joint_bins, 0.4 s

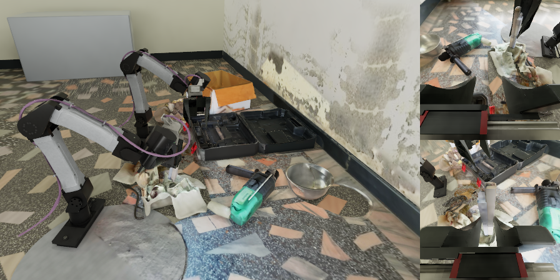R joints 11 77 43 0 -60 -24, 288 -111 183, 24 93 -28, 95 -28 -11, 31. L joints -8 82 52 -3 61 28, 330 122 204, 28 -92 -27, -95 -30 3, 67. Camera 523 -958 729, -12 87 -48, 99 13 0

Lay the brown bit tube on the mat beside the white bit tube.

102 125 148 62 141 86 0 140 138 147 92 106 158 195
